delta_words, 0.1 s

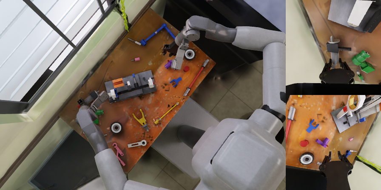R 140 1237 293, -32 93 -19, -94 -30 17, 28. L -297 1298 41, -24 93 30, 58 38 -72, 30. Camera 1330, 1 100 7, 100 -1 0

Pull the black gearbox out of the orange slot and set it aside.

R right 6 down 5 away 22 tipaway 6 ccw 7 tipright 2 close 1 L right 0 close 30
